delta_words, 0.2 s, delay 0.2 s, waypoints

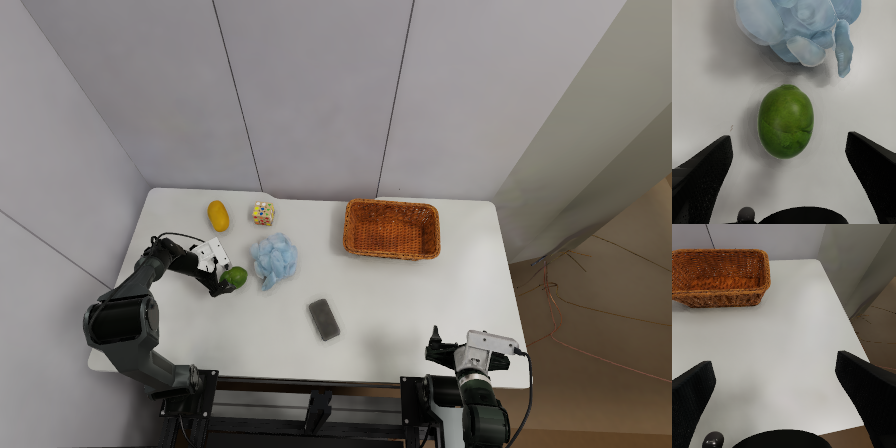R 289 821 206, 13 59 80, 99 -5 -13, 100. L -301 974 409, 37 91 17, 56 -7 -83, 100. Camera 1060, 2 86 51, 100 -2 0

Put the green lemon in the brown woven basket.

L right 15 down 40 away 8 tipaway 2 cw 6 tipleft 3
